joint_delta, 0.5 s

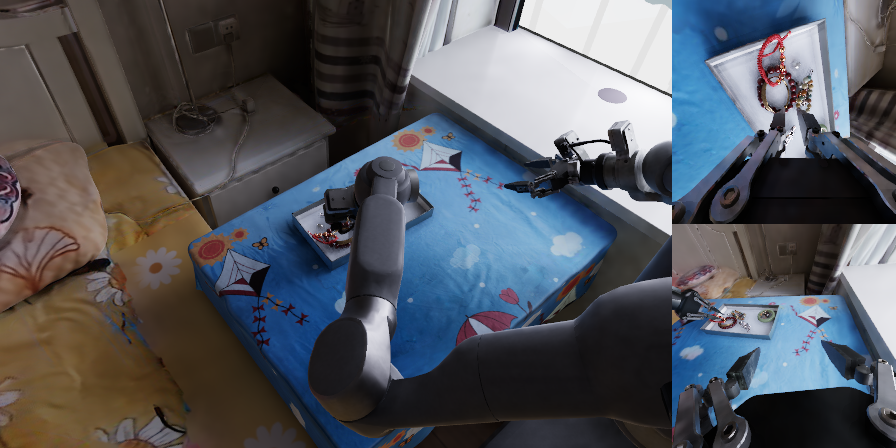R joints -85 38 20 138 59 -31 39, 416 -202 179, 81 15 -57, 18 -98 0, 88. L joints 11 -58 35 -87 -141 -19 -60, 610 93 64, 48 -18 -86, 75 -42 51, 19. Camera 48 581 904, 52 -41 -75, -62 -78 0

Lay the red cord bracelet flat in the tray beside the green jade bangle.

L422414508636499394349501
